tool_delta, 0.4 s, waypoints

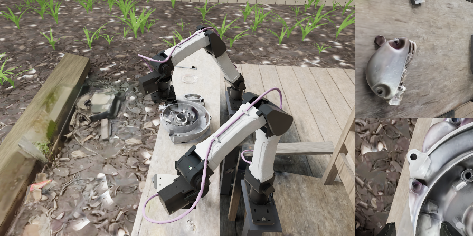R -69 781 1108, -8 94 34, 98 1 20, 29. L 11 753 626, -23 72 66, 2 -67 74, 87. Camera 894, 0 61 79, 100 0 0

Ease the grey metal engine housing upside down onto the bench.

R483498504499501500499 L500500500501501500499
